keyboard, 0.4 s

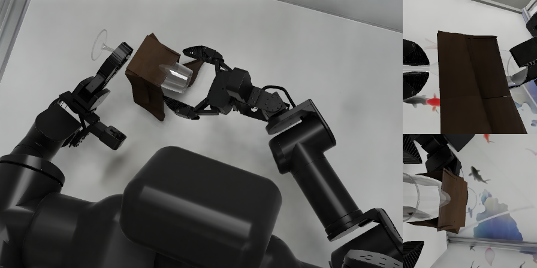R -71 1092 332, -90 20 39, 39 -1 92, 105. L -168 1074 379, 63 -45 63, 19 88 44, 8. Camera 1301, 0 98 18, 100 0 0

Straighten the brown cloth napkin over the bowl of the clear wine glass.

R> a18 s4 x1 L> x8
